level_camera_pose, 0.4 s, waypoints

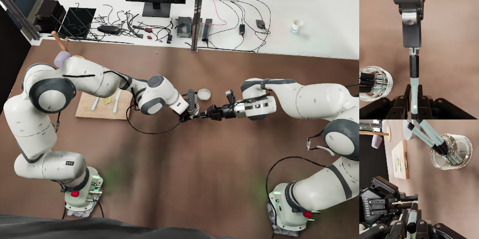R 134 1001 500, -89 45 6, 44 89 -11, 15. L 57 1032 502, 45 89 -3, -6 -1 -100, 12. Camera 1168, 1 90 43, 100 -1 0
R534750375411545506544589489015 L514758376545589497494499400012

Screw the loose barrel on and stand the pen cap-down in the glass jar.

R533750375411545506539581457000 L516757376545589497494499400000
